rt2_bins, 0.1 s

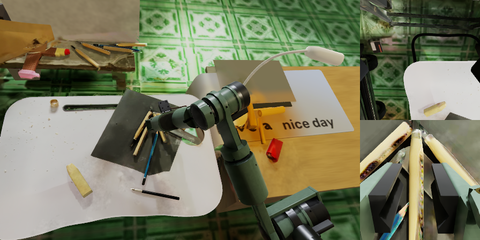R 616 -192 31, 46 11 -88, 23 -97 0, 23. L 406 422 327, 1 -1 -100, 100 -1 1, 75. Camera 251 -90 703, 47 -22 -86, -16 -97 16

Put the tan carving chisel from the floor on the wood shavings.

0 127 128 127 128 128 128 171 128 128 128 128 128 128 0
